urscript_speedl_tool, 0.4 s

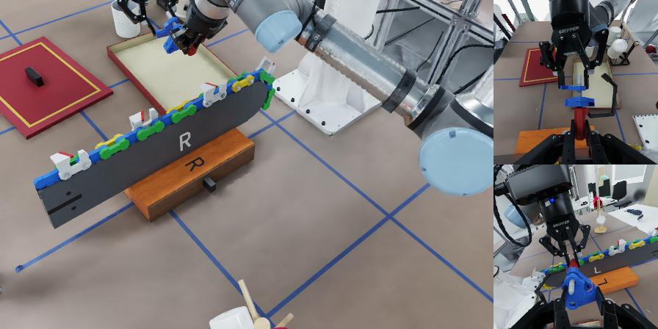R -146 615 950, 52 60 -60, -84 26 -47, 53. L -86 624 891, -31 87 40, 79 0 61, 20. Camera 904, 5 75 66, 100 -7 0

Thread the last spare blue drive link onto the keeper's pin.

speedl(in_tool([-0.010, 0.000, -0.052, 0.01, 0.00, -0.01]), a=5) # right
rq_move(56) # right
speedl(in_tool([0.000, 0.000, 0.000, 0.00, 0.00, 0.00]), a=5) # left
rq_move(254) # left
